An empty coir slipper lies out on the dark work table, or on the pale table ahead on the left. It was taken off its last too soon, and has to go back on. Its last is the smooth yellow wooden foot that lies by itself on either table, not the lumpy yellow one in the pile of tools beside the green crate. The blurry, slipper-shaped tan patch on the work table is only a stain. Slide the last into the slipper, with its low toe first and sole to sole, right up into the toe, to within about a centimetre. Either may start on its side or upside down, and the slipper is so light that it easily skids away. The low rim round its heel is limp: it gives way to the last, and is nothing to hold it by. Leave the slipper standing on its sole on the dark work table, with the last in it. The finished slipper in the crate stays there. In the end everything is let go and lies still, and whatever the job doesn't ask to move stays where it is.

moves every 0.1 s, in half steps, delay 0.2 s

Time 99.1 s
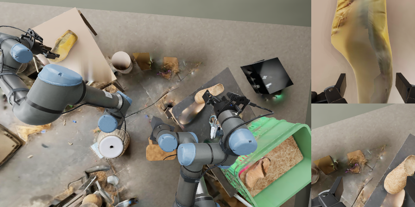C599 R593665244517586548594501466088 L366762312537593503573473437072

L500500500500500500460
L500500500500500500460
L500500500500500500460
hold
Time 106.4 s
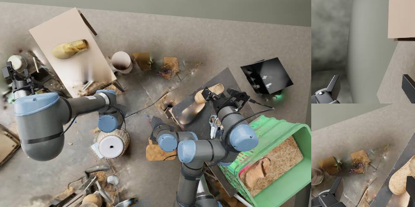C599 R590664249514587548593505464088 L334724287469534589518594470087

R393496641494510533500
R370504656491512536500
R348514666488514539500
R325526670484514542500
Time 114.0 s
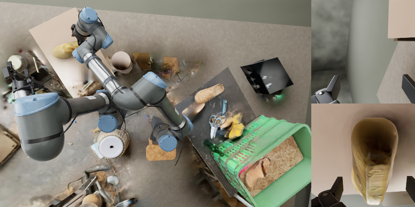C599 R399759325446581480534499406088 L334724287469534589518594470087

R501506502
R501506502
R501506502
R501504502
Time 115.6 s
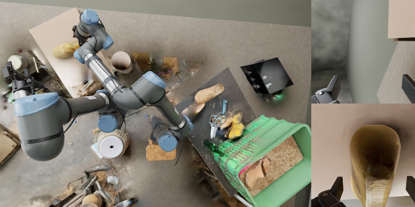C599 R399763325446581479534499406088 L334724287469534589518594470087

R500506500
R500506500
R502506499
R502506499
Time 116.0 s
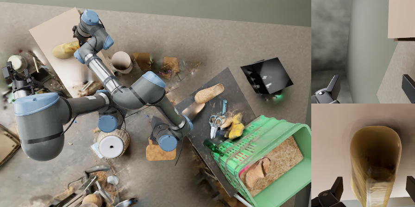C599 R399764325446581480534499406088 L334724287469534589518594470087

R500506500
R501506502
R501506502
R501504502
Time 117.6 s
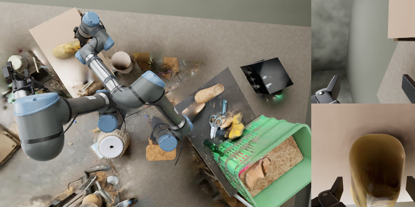C599 R399768325446581480534499406088 L334724287469534589518594470087

R502506499
R501506502
R501508502
R501506502
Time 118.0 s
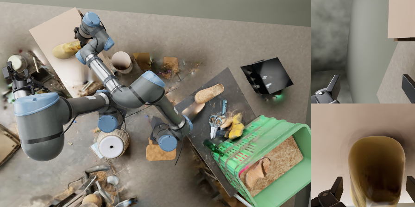C599 R399768325446581480534499406088 L334724287469534589518594470087

R501504502
hold
R501504502
R500506500
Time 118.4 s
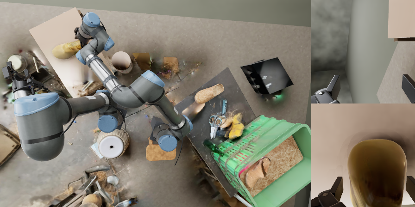C599 R399770325446581480534499406088 L334724287469534589518594470087

R500506500
R501506502
R502506499
R500506500
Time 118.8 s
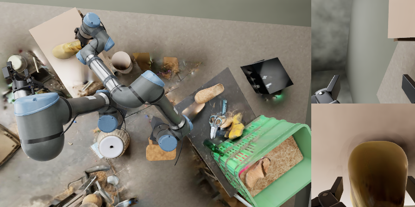C599 R399770325446581480534499406088 L334724287469534589518594470087

R500500500
hold
R500498500
hold
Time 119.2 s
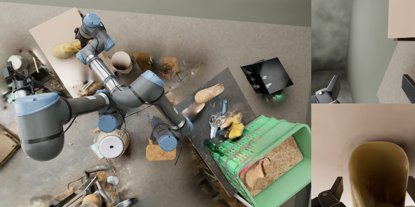C599 R399771325445581480534500406088 L334724287469534589518594470087

hold
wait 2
R500500500501500502460
R500500500501500502460
R500500500500500500460
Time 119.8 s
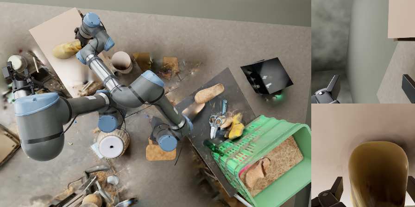C599 R399770325446581480534499406087 L334724287469534589518594470087

R502500499500500500460
R502500501500500500460
R500500500500500500460
R502498499500500500460
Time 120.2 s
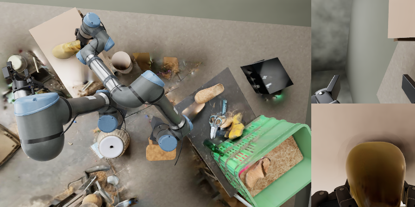C599 R399771325445581480534500406060 L334724287469534589518594470087

hold
hold
hold
hold
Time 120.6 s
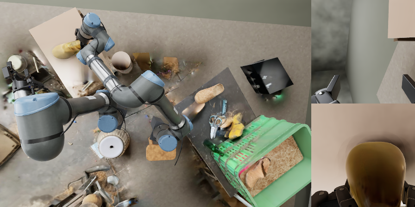C599 R399771325445581480534500406060 L334724287469534589518594470087

R502470499
R506440500
R531406498
R553396496
R580396491
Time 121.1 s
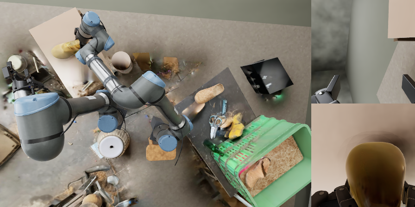C599 R400765325446581479534499406060 L334724287469534589518594470087

R591404490
R603410489
R605412488
R606416488
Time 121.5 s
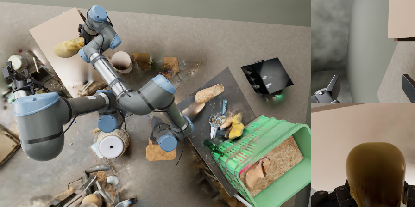C599 R414748323445581480534499406060 L334724287469534589518594470087

R606416488
R606416488
R606414486
R566444492
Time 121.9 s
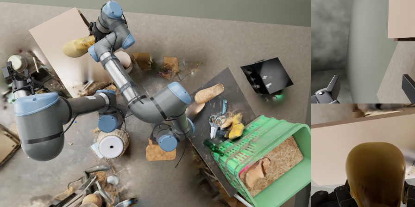C599 R434733321445581480534499406060 L334724287469534589518594470087

R528474496
hold
hold
hold
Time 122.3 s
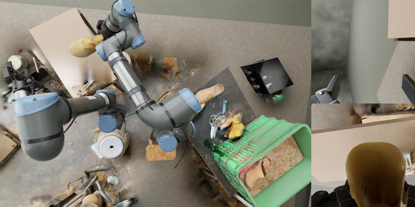C599 R445725319445581480534500406060 L334724287469534589518594470087

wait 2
R510500508
R543504530503502497490
R595512559507502494490
R654522586510504491490
R708528603512504491490
R761532607513504486490
R805536599514502484490
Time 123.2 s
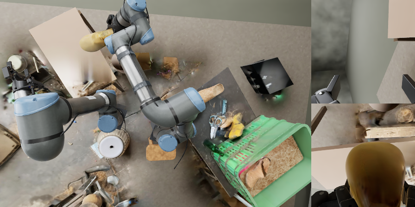C599 R464727330448584484533503406060 L334724287469534589518594470087

R706524558509502489490
R729526543508500490490
R783528526505500486490
R757524523505500486490
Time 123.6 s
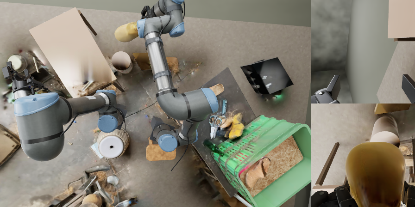C599 R509732346454588492532508406060 L334724287469534589518594470087

R763524492503500487490
R803526465501498487490
R777524466501500489490
R763522439497498490490
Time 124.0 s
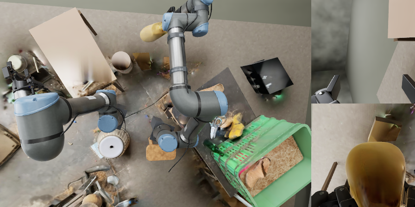C599 R557736348461592494533508406060 L334724287469534589518594470087

R786522399495496491490
R759518409495496491490
R734516386495496495490
R744516355495494497490
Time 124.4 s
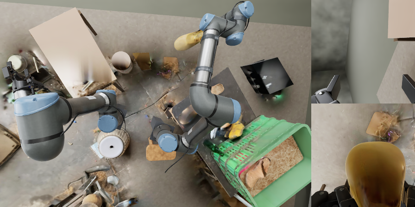C599 R612740334468594492535504406060 L334724287469534589518594470087

R719514368495496497490
R686512360494496500490
R682510340494496500490
R664510356494496500490
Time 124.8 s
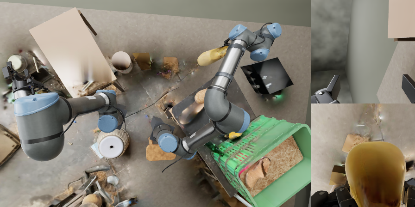C599 R650742313470595489538501407060 L334724287469534589518594470087

R627508366494496502490
R616506363495496504490
R640508323495496504490
R596506366495496505490
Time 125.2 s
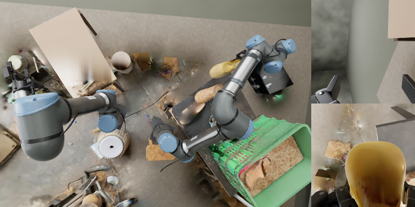C599 R678743287469594485540498409060 L334724287469534589518594470087

R556504418
R525504462
R506502490
hold
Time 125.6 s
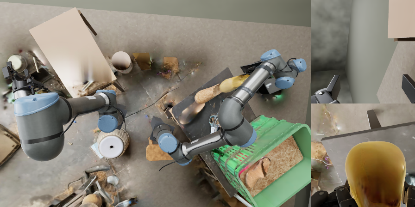C599 R695744265467593482542497409060 L334724287469534589518594470087

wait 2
L507500511499502498500
L524500535500504492500
L551502571502510483500
L581502606503514472500
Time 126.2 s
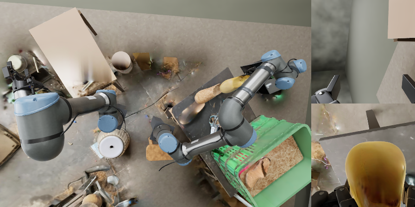C599 R695744264467593482542497409060 L334724288470535589518594470087

L611504633503518464500
L643504652499520457500
L672504660495524452500
L701504659490524449500
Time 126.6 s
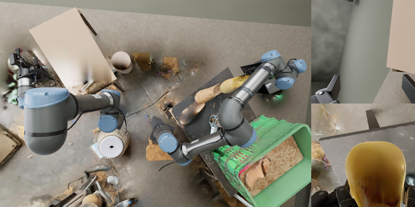C599 R695744264467593482542497409060 L350725308485538591533589469087

L725504650486524448500
L744504635482524449500
L753502615479524452500
L757502592477522454500
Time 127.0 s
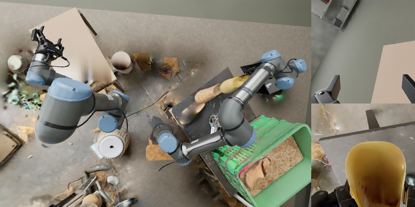C599 R695744264467593482542497409060 L387726336512544589554572457087

L750500566474520459500
L736500543474516466500
L710498524476514471500
L675500510480512479500
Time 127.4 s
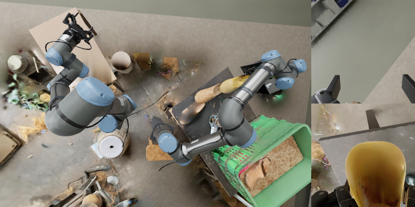C599 R695744264467593482542497409060 L433726352537550578564547440087

L631498502483510484500
L581498499489506491500
L535498499495502495500
L508498500
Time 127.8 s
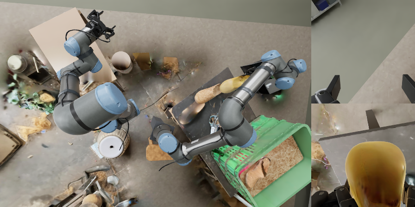C599 R695744264467593482542497409060 L463726354549554568565530430087

hold
hold
hold
L515500500
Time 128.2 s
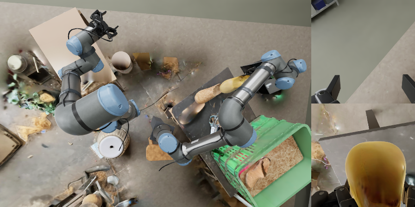C599 R695744264467593482542497409060 L466726354550554567565528429087

L551504496496504493500
L605510488488510485500
L660516473479516475500
L708520456471520471500
L742524430464522468500
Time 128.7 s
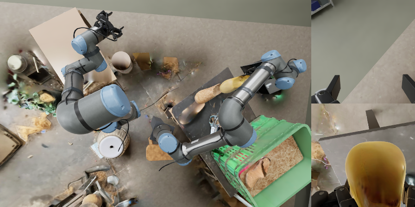C599 R695744264467593482542497409060 L474727353554554565564524427087

L765526401456526468500
L777528368450528470500
L777528337443530474500
L674520386463518485500
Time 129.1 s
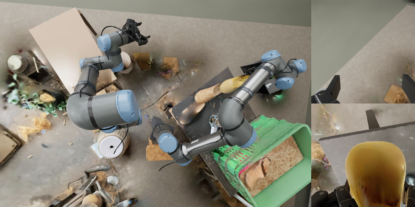C599 R695744264467593482542497409060 L522731339574553541553491416087

L661518369462518490500
L673522335456520491500
L653520353461520492500
L629518351462518496500
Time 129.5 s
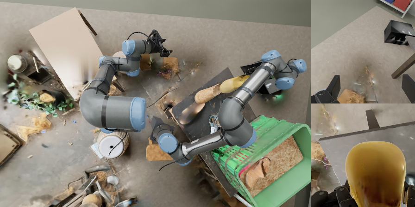C599 R695744264467593482542497409060 L553734319583553520541467415087

L627518327456520499500
L656524265445526503500
L618520287452522507500
L585518319463518508500
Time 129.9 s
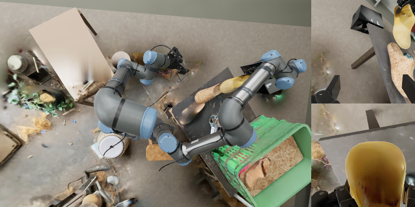C599 R695744264467593482542497409060 L587738281585551489527438426087

L557512360471514508500
L532508412483510505500
L515504463492504502500
L504502491
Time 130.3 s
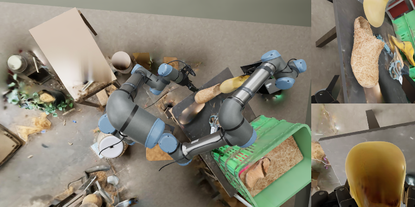C599 R695744264467593482542497409060 L602741250581550468523424439087

hold
hold
hold
R497510497 L499510490499506502460
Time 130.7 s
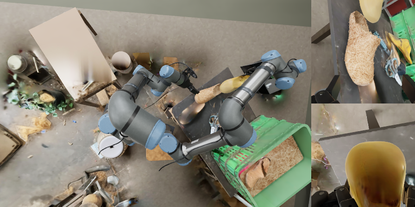C599 R695744264467593482542497409060 L603741248580550466522423440087

R496520493499502502490 L499518480495510505460
R494526491 L499522473494512508460
R496524493499502504490 L499522475494512508460
R494528491 L499522475496512507460
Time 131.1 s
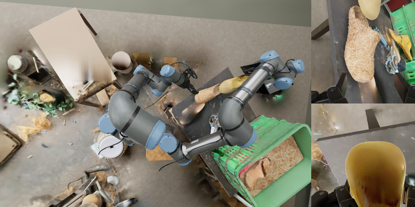C599 R695747263467592481542497409060 L603743245578551462522422441062

R496524493499502504490 L500520477496512507460
R494526493 L500520477496512507464
R493524496500502506490 L500520477494512508480
R490528494498500507490 L499522475494512508493
